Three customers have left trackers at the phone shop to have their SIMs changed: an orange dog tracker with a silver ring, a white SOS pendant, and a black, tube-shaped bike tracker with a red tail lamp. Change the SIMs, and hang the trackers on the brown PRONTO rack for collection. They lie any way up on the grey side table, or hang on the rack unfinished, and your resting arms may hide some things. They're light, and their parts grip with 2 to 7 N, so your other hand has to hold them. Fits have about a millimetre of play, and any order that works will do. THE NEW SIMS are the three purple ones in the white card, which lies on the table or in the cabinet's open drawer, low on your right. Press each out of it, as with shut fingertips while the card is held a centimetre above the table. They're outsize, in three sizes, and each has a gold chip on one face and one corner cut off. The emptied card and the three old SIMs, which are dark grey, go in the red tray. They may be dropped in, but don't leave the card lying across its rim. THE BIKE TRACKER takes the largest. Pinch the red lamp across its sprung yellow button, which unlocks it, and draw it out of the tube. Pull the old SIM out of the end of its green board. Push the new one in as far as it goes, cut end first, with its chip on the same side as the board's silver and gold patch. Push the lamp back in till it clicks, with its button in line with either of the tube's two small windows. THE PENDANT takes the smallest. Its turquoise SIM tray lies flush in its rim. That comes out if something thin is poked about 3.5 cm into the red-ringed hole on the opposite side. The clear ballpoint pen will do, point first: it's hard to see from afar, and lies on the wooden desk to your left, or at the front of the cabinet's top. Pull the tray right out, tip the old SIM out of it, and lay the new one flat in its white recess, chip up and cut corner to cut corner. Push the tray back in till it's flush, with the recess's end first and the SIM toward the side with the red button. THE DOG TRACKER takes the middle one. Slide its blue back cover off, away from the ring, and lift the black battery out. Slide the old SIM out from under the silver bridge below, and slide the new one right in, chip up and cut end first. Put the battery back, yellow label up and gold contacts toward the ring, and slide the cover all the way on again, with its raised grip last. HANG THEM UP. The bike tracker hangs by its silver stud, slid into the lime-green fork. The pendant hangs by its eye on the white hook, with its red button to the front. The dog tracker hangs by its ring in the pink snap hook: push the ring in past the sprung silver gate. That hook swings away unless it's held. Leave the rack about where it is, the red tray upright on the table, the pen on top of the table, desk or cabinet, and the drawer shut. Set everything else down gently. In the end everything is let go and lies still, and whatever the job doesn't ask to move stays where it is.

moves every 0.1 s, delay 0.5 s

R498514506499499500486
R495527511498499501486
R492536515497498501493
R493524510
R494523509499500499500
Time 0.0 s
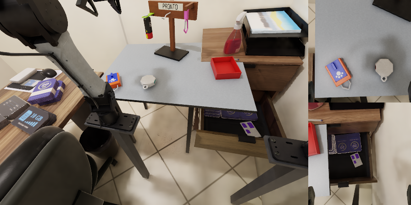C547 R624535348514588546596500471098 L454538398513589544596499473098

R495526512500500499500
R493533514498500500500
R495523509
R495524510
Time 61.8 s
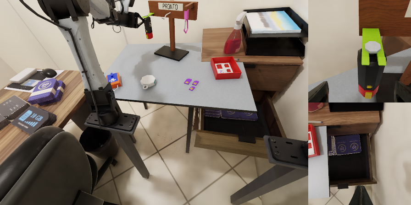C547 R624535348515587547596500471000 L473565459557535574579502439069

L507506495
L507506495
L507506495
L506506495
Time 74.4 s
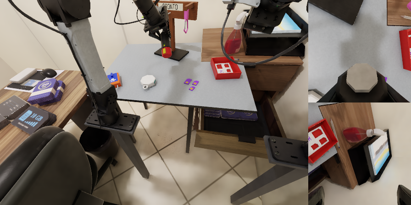C547 R568544360521553582534417545078 L507573407540589520590466474040

R481516484509492482500 L527510471478492504490
R485514486507494484500 L525510475481494504490
R488516484508494482500 L527511473480494503490
R485517481511493482500 L527511469478493504490
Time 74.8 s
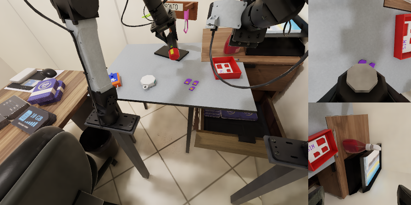C547 R557549357516545588516411542078 L514574399538592505592463485040

R490516483508494483500 L524511473481494504490
R494519481509494481500 L525511471480494504490
R493520478511494482500 L526510469478493505490
R495520479509494482500 L524510472481494504490
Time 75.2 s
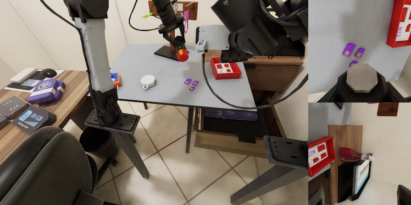C547 R549554352511535593501407536078 L521574392536593491593463496040

R499523478510495480500 L525510471480493504490
R499526476512494481500 L524509471478493504490
R502525479509496480500 L521508475480494504490
R510526499504500478500 L513509482485495504490
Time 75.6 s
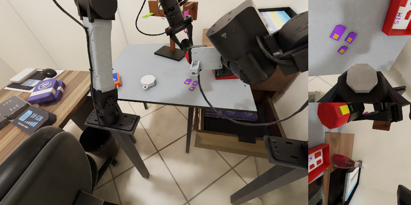C547 R542559346503524597489404525078 L527575384536591478593465507040

R511521516502502485500 L506507489490497503490
R510521522500502488500 L502507493493498503490
R509523521498501486500 L500507494495498503490
R506520517497499488500 L499508494495499504490
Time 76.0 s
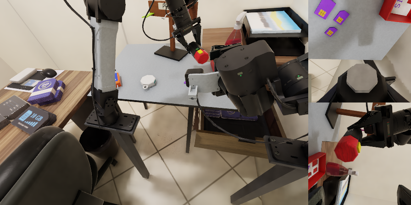C547 R538566338494513599481403511078 L533576377537586465593467517040

R504516512498499492500 L498508492495499504490
R501509508499499495500 L499508493495499504490
R499504505499499496500 L499508492495499504490
R498500504 L499507492495499504490
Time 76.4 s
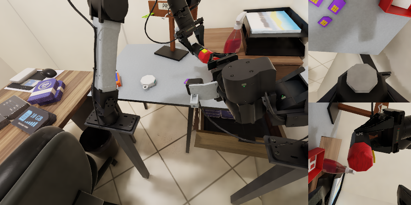C547 R540571341496510599472404508078 L535575375538584461592468522040

R497497504500500499500 L499507492495499504490
R496493505500501501500 L500507494496499503490
R494491506501501502500 L499507496496499503490
R494490506501501503500 L499507497497500503490
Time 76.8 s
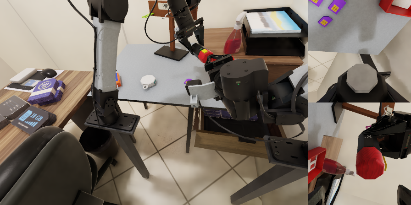C547 R540574344496511599468406509078 L535576375538584461592468522040

R497493505 L500506498498500502490
R498495505 L501505499
R498495504 L501502499
R498495504
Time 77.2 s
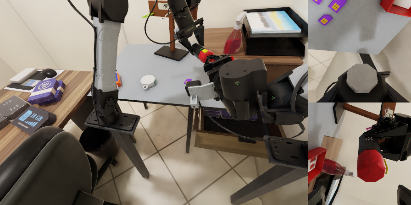C547 R539574344496511599466406509078 L535576375538583460592469524040

R498495504
R499497504
R499499502
hold
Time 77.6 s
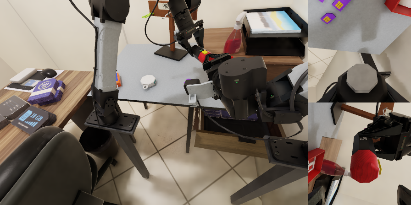C547 R538573345495511599467406509078 L534577374537583458593472525040

hold
hold
hold
R502502511
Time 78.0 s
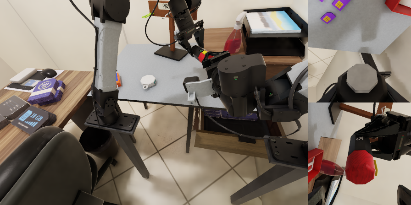C547 R538572345496510599469405509078 L535577374536583458593472525040

R503502519500499500500
R502502520
R499503517499496499500
R497503514499496499500
R496501512500497500500
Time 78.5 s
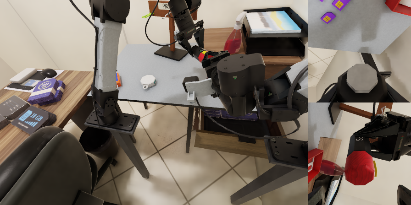C547 R538572346496510599469405509078 L535577374536583458593472525040

R495500508
R496500507
R498500507
R498499508
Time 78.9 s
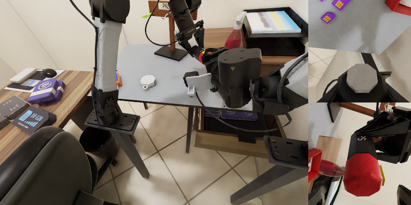C547 R540573353497511599469406510078 L535577374536583458593472525040

R498499508
R498499507
R498499505
R498499502
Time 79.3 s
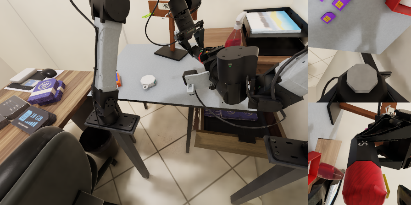C547 R539573356496511599468406509078 L535577374536583458593472525040

R498498501
R499498500
R499498500
R500498500
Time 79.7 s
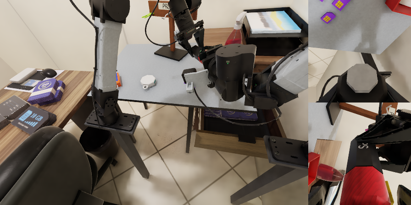C547 R539574358496512599468406510078 L535577374536583458593472525040

hold
hold
hold
R500500500500500500494
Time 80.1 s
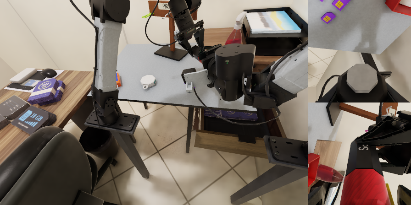C547 R538574359495512599468406509078 L535577374536583458593472525040

R500500500500500500494
R500500500500500500488
R501500500500500500488
R501500500500500500488
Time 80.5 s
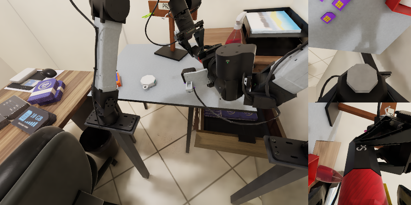C547 R538573359495511599469405509078 L535577374536583458593472525040

R500500500500500500488
R500500500500500500488
R500500500500500500488
R501501500500500500488
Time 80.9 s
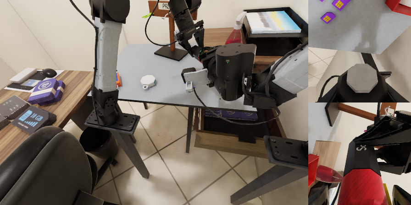C547 R538573359495511599469405509062 L535577374536583458593472525040

R501501500500500500488
R501501499500500500488
R501501499500500500494
R501501499500500500494
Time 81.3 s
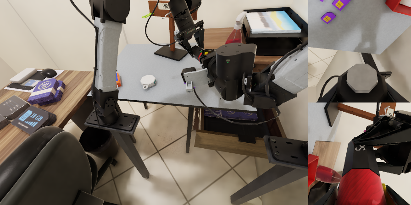C547 R538573359494511599469405509046 L535577374536583458593472525040

R501501499500500500494
R501501499500500500504
hold
hold
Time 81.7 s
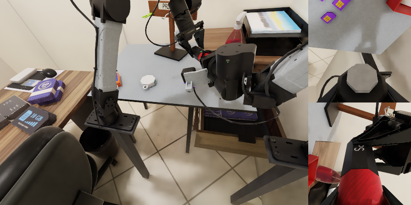C547 R538573359494511599469405509040 L535578374536583457593473525040

hold
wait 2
R505503485499500499500
R509505471499500498500
R511504471
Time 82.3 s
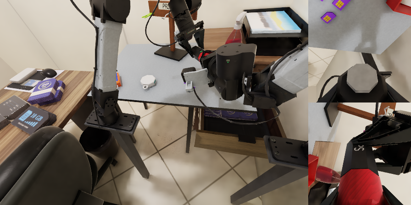C547 R538573359494511599469405509040 L535578374536583457593473525040

R511503472
R512503472499502498500 L500498501
R512500470 L500498501
R510498472500502500500 L501498500
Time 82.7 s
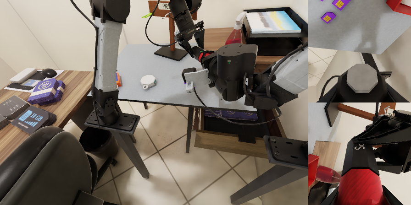C547 R539573357494511599469405508040 L535578374536583457593473525040

R508497479500503501500 L501498500
R509496483501504503500 L501498500
R509496485501504502500 L501498500
R508497486501503502500 L501498500
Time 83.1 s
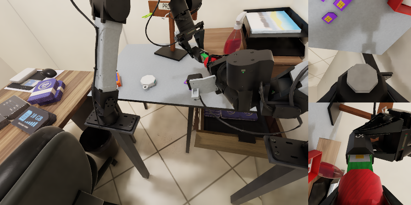C547 R541572348493511599468405508040 L534578373535584458593473524040

R508496488501503503500
R507496490501502503500
R502493495501502504500
R498490500501502505500
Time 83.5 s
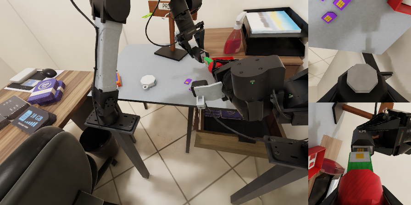C547 R542572340493512599465407509040 L535578373535583457593473524040

R497491501501502504500
R497491501501502504500
R497491500501502504500
R497491500501502503500
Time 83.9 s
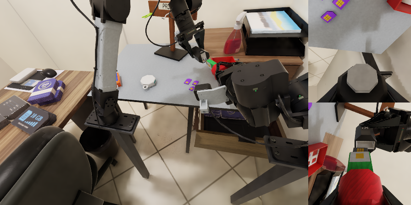C547 R544572338493512599465407509040 L535578373536583457593473524040

R497491500501502503500
R497490500501502503500
R497492500501501503500
R498495500
